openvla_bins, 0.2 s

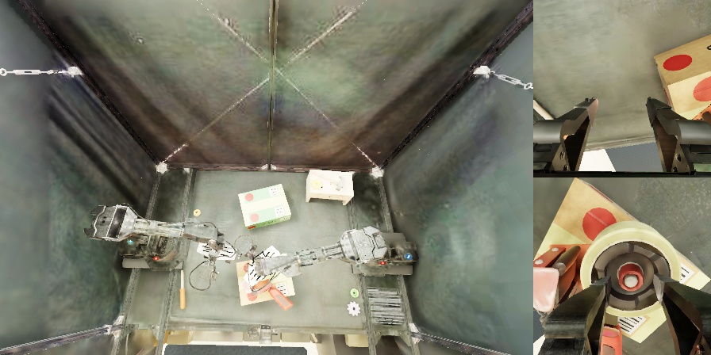R -22 354 919, -11 36 93, 67 -66 33, 41. L -187 338 962, -3 65 76, 98 18 -12, 52. Camera 1137, 1 -44 -90

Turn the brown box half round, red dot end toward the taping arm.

124 130 113 127 126 141 193 128 122 115 128 128 128 251
